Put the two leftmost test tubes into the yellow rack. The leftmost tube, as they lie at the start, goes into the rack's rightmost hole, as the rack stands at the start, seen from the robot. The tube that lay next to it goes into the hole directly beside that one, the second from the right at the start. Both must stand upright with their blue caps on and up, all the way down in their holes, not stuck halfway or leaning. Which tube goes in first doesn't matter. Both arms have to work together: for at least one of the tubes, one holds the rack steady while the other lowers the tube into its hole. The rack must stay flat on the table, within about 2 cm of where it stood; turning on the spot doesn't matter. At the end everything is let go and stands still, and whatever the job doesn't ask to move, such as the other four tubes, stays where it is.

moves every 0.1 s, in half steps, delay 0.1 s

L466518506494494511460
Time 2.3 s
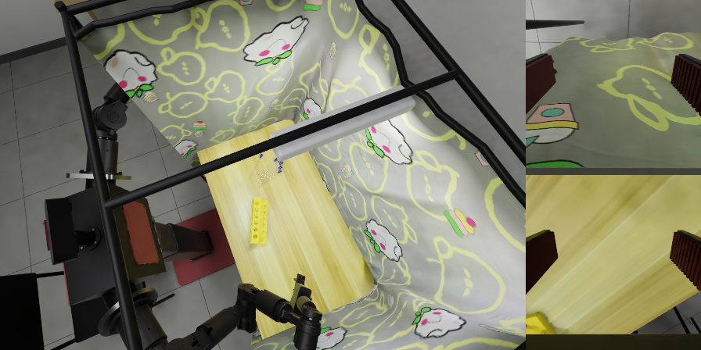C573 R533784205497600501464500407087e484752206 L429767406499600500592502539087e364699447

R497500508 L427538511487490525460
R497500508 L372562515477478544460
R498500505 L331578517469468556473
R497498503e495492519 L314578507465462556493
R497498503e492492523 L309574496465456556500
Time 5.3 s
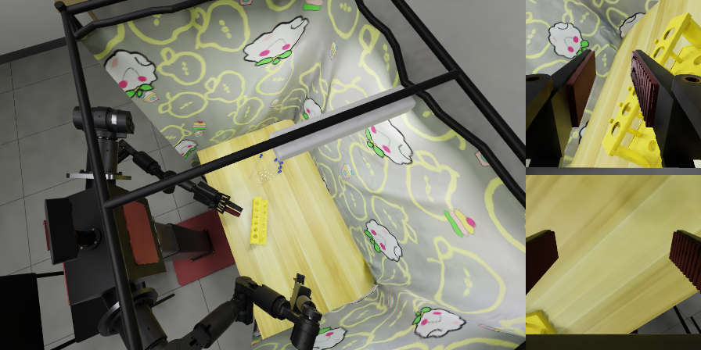C573 R532784207496600501463500407087e480750214 L481767287590512458465579450030e332769367

R475494532501514502500 L590468451494480518500
R465490545502520504478e470486543 L583480456498480520500
R460490554502524504478 L580488462499478524500e670496454
R452490561502532504484 L578492469502478525500e707474482
R449490565500536504500 L581490477510480524500
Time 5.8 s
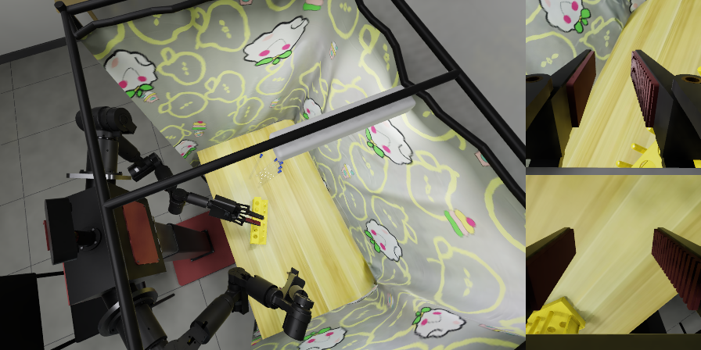C573 R524782217494600502446499416062e474747222 L501763278592529474461569439030e367771354

R445492571500540504505 L588494498512482529500
R444494573502546504500 L590500518512482534500e677404477
R442496574502548506500e442490533 L585500536509478537500e660386478
R442498574502548506500e460512504 L580496551511476541500
R444504569500548506500 L567488565509470546500
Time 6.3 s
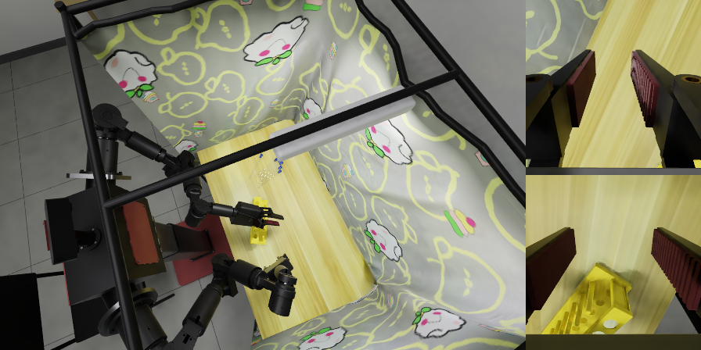C573 R509780238492599507412496453064e459744233 L525765283579562497451559436030e415745346

R447508566500548506500 L552484578505464548500e602342464
R451508560502542506500e486532473 L534474586502464545500
R455508554502540504500e490530472 L519466592499462544500
R462508544500534504500 L503464590494460537500
R468508537500528504500 L490462580492462532500
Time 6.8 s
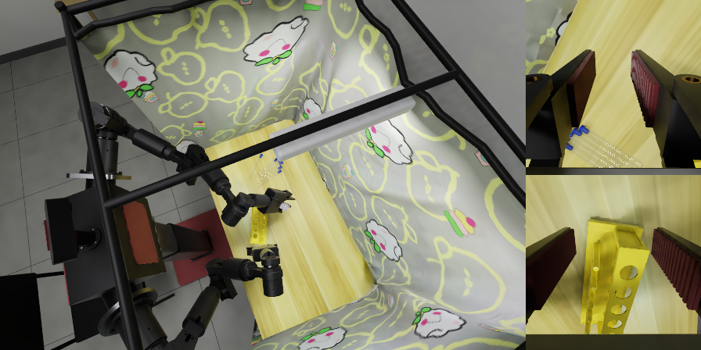C573 R497781253492599512400492495064e454750229 L533760304544588517456537418030e434711337

R479504526501520502500e498514486 L489472561492472523500e511402489
R485502517500510500500e503512486 L487482547495478513500
R494502507 L495490528498488505500
L498498512
L499502507
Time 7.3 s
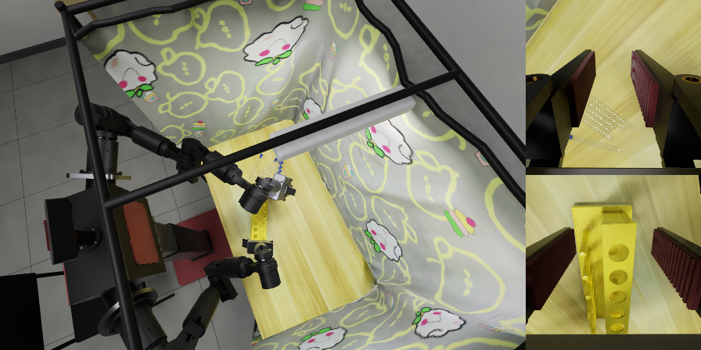C573 R494782257492599513401491506064e453752227 L531756313531593518466528410030e436694334

L497504508
L497504508
L499504507
L500502504
hold
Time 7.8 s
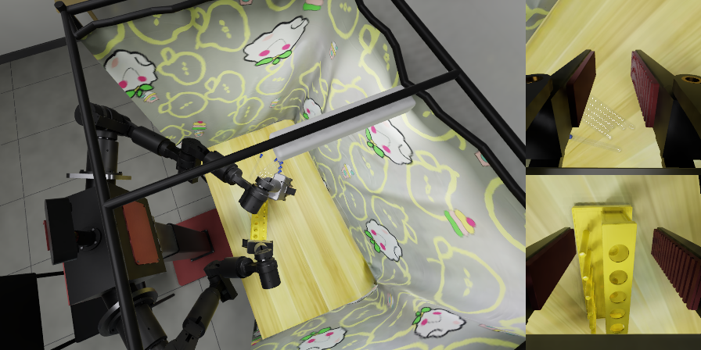C573 R494782257492599513401491506064e453752227 L531757313530594518466528410030e436694334

hold
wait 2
L496508506501498502500e499498498
L484532518499492509500e499500498
L467560536498484516500e499502498
L453580553498474520500e498504501
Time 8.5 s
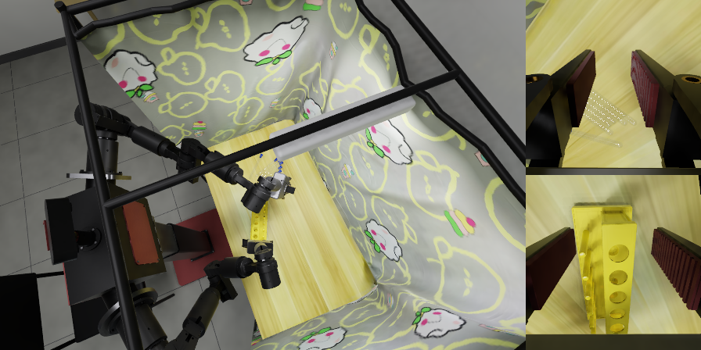C573 R494782257492599513401491506064e453752227 L527763317523595519470525408030e436694334

L439594571498464525500e497504497
L427600585496454526500e497506497
L421598590495444524500e497512499
L418588593494438522500e497512499
L419576591493432518500e497514497
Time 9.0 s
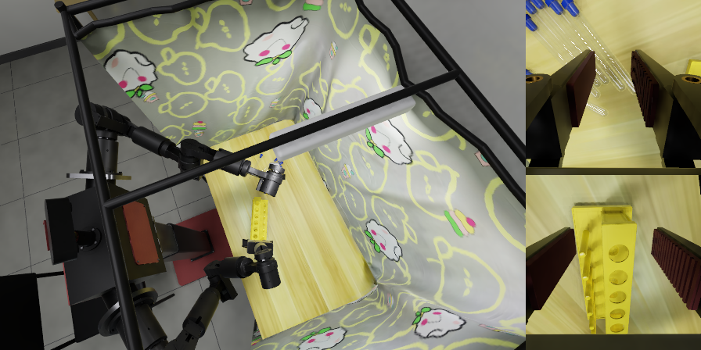C573 R494782257492599513401491506064e453752227 L510786335496598518503518402030e435695333

L430560592491428510500e494516496
L446546588493426503500e494516492
L464530578494426496500e496512495
L478516577494430492500e496512495
L494506572495436487500e497512499
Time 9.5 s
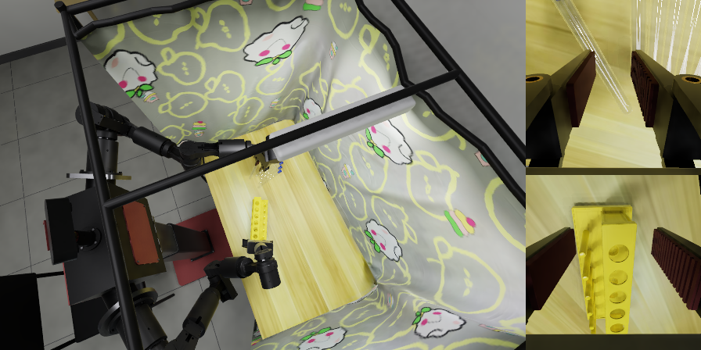C573 R494782257492599513401491506064e453752227 L495799359485599500568511428030e434699333

L503498564496446484500e497510499
L507492553496456486500e497508499
L509490542497466488500e499506503
L506492526499480492500e500504500
L504496509501494497500e500502500
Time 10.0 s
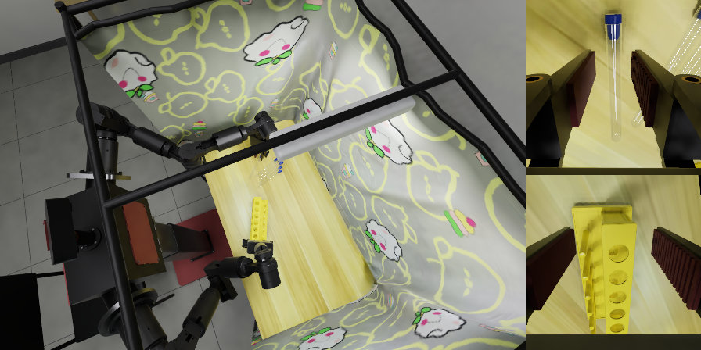C573 R494782257492599513401491506064e453752227 L496798370496600494590501455030e434701332

hold
hold
hold
hold
R497510497 L499504498498500501500
R491518495 L498506494
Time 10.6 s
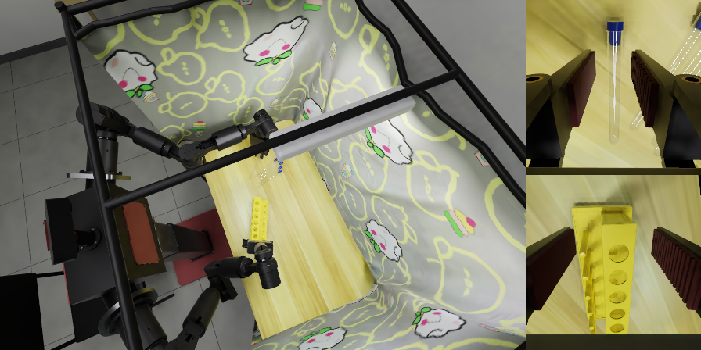C573 R493783257491599513401491506064e453753226 L497798371497600494590500457030e434701332

R490528496500500500488e500526470 L495506489496500502500
R492536497500500500488e504532459 L494508485494500502500
R496534495500498500490 L495518487494500502500
R497526499 L496526491
R498514501e513514475 L498530494
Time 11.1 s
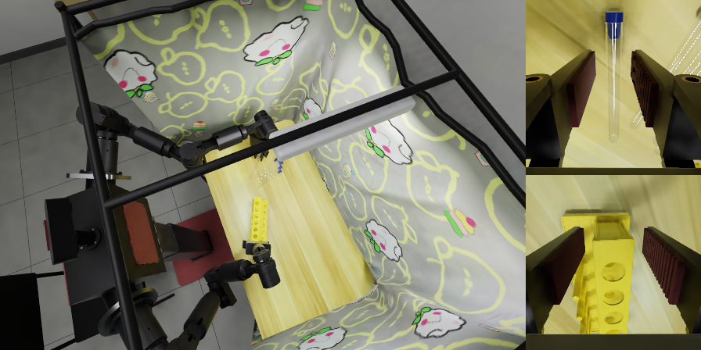C573 R492789256491599513401491506050e452758221 L496800369496600491590500457030e434702333

R498506501e525514472 L499532498
R502502499499498498480 L500526500
R502502499500498500480 L500518500
R500500500500500500486e524506479 L500510500
R500500500500500500495e532508473 L500506500
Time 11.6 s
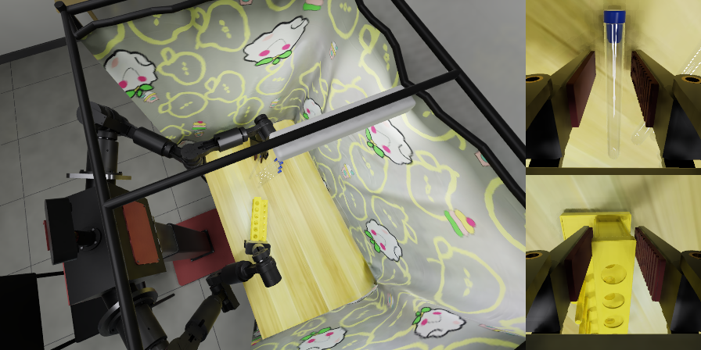C573 R491790257491599514401490507035e454760216 L496807368495599491590500457030e434705334

R503502497500498500495
R502500499500500500495
R498500501500500500505
hold
L500500500498500501479
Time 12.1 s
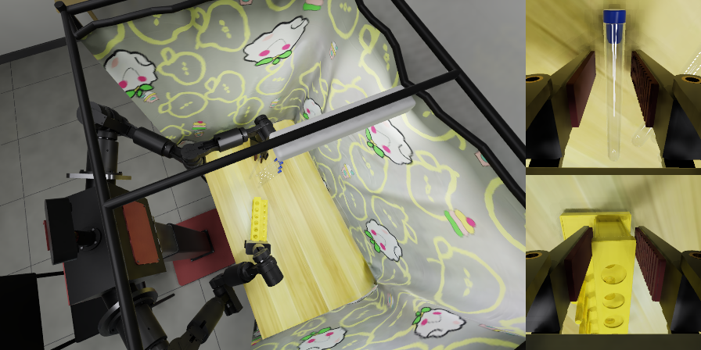C573 R492791257492599514401491506035e457760214 L496807368495599491590500457030e434705334

L499502498498500501479
L500500500500500500487
hold
hold
hold
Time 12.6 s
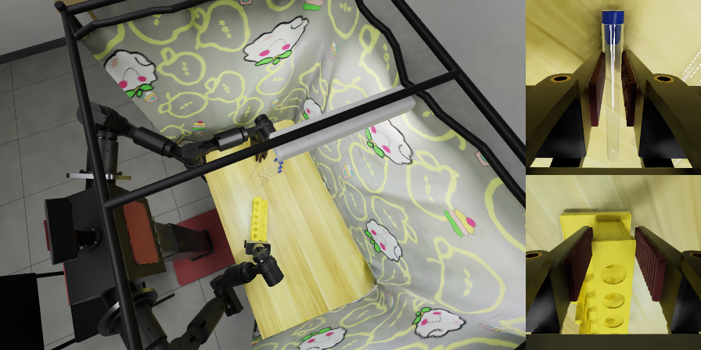C573 R491791257492599514401491505035e458761214 L496807368495599490590500457013e434704334

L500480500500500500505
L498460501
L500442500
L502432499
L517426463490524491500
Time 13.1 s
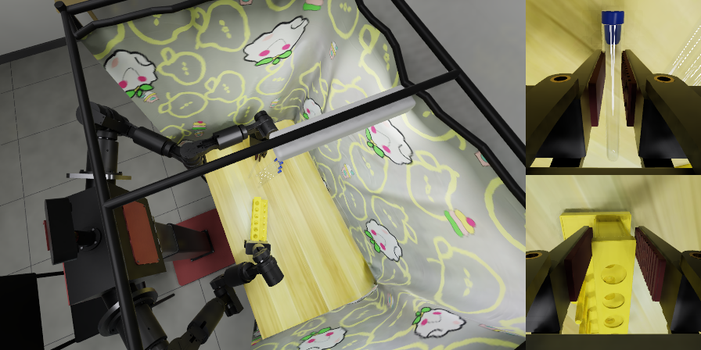C573 R491791257492599514401491505035e458761214 L495799367495599489590500457012e434701333

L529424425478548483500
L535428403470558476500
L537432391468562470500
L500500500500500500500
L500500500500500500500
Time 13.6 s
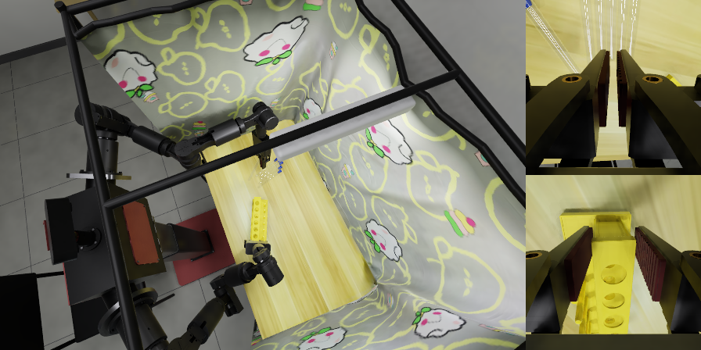C573 R491791257492599514401491505035e458761213 L502783351503596473565477428006e434691330

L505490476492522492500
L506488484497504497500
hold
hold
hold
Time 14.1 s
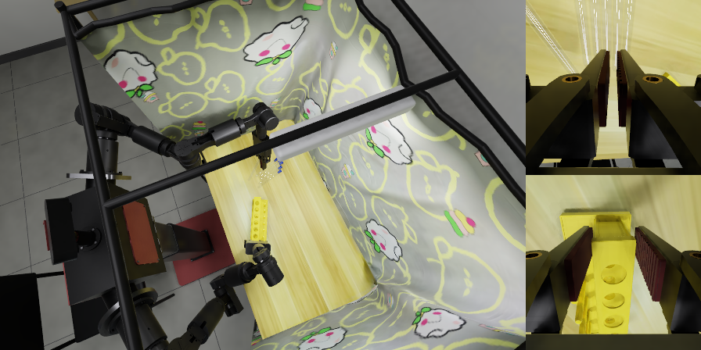C573 R491791257492599514401491505035e458761213 L502782349503595470562475425006e434691330

hold
L497510512503492503526
L494522526508484508526
L488536544514474512518
L484546559519466514500
L480552561521462513500
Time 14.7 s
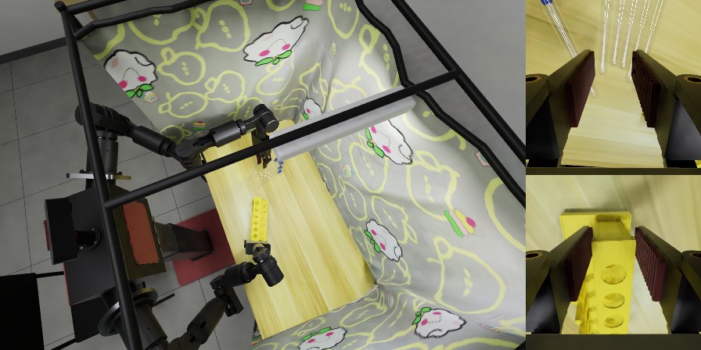C573 R491791257492599514401491505035e458761213 L499789357500598479577487438031e434694331

L478554561519462514500
L483542546513472510500
L488530533509480507500
L493514518506490504500
L498504505
